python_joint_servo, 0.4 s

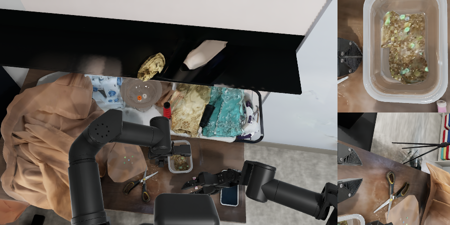R joints -70 -70 95 -137 -39 25 35, 245 -31 120, -17 69 -70, 97 23 -1, 24. L joints 78 163 55 -100 89 58 -1, 383 87 15, 2 1 -100, -99 -16 -2, 1. Camera -2 40 1281, 46 3 -89, 10 -99 2
right.servo_j([-1.216, -1.223, 1.653, -2.393, -0.684, 0.434, 0.614])
right.gripper.move(0.024)
left.servo_j([1.366, 2.839, 0.959, -1.749, 1.555, 1.016, -0.009])
left.gripper.move(0.001)

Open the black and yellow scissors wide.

right.gripper.move(0.025)
left.servo_j([1.385, 2.833, 0.979, -1.764, 1.504, 1.023, -0.037])
